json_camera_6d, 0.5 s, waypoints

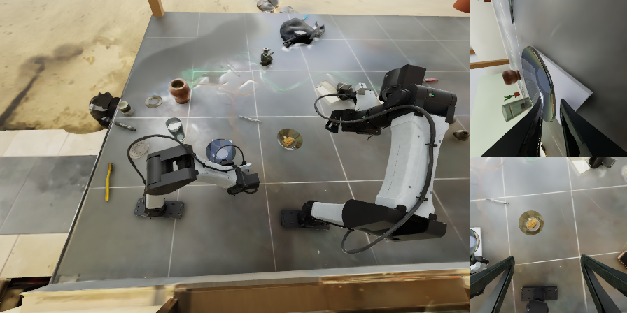R 369 -103 562, 0 -1 100, 100 6 0, 98. L -51 32 782, -25 -48 84, 13 85 52, 28. Camera 750, 3 -45 -89
{"right": {"position": [0.369, -0.103, 0.562], "rotation": [0.058, -0.998, -0.007, 0.998, 0.058, -0.003], "gripper": 0.098}, "left": {"position": [-0.051, 0.032, 0.782], "rotation": [0.960, -0.235, 0.153, 0.125, 0.848, 0.515], "gripper": 0.028}}

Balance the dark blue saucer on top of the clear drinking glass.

{"right": {"position": [0.369, -0.103, 0.562], "rotation": [0.058, -0.998, -0.008, 0.998, 0.058, -0.003], "gripper": 0.098}, "left": {"position": [-0.052, 0.034, 0.785], "rotation": [0.959, -0.233, 0.163, 0.119, 0.849, 0.515], "gripper": 0.027}}
